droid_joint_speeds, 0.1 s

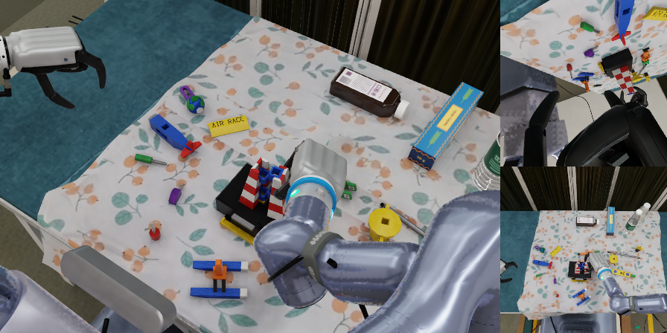R joints 70 -82 17 -108 -5 61 -36, 422 -37 120, -12 70 -70, 99 17 0, 37, tips -36 66 129, -37 124 136, -33 84 80, -50 84 71, -68 90 65. L joints -23 -56 -5 -79 111 65 -30, 363 327 165, -12 -73 -67, 89 -38 25, 53, tips 47 54 130, 50 126 138, 39 83 80, 54 84 68, 70 91 59. Camera 9 -247 822, 48 32 -82, 55 -83 0

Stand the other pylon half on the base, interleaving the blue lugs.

[0.08, -0.09, 0.02, 0.06, 0.06, 0.05, -0.02, 1.00, 0.000, 0.000, 0.000, 0.000, 0.000, 0.000, 0.000, 0.000, 0.000, 0.000, 0.000, 0.000, 0.000, 0.000, 0.000, 0.00, 0.00, 0.00, 0.00, 0.00, 0.00, 0.00, 0.39, 0.000, 0.000, 0.000, 0.000, 0.000, 0.000, 0.000, 0.000, 0.000, 0.000, 0.000, 0.000, 0.000, 0.000, 0.000]
